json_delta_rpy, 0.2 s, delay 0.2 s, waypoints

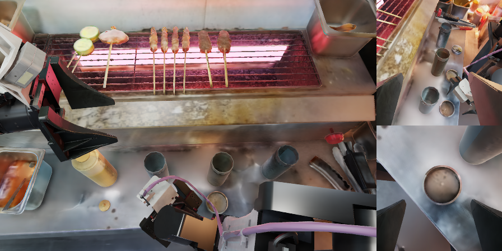R 142 57 65, 47 57 -68, 77 -64 0, 87. L 259 141 362, 20 -97 -11, -95 -22 20, 87. Camera 59 9 708, 46 -2 -89, -2 -100 1

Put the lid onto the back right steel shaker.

{"right": {"position": {"x": 1.4, "y": 5.0, "z": 1.4}, "rotation": {"roll": 0.9, "pitch": -0.3, "yaw": 0.0}}, "left": {"position": {"x": -2.8, "y": -2.3, "z": 5.7}, "rotation": {"roll": -0.5, "pitch": -1.8, "yaw": -1.5}}}
